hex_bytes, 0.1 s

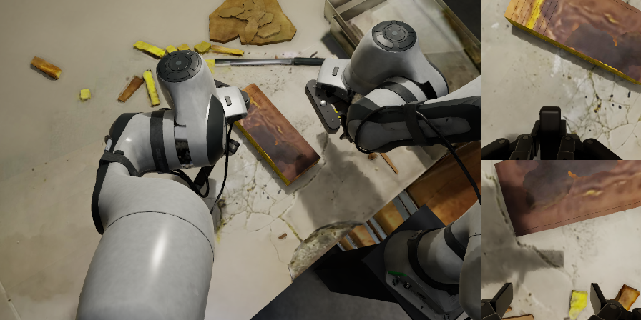R 239 838 371, -3 100 0, -40 -2 92, 90. L -57 814 286, 10 99 -3, 88 -11 -46, 25. Camera 943, 0 95 31, 100 0 0

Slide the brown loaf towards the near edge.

84A83C7F880380182F0007E87E37D07CE8147E0FF5
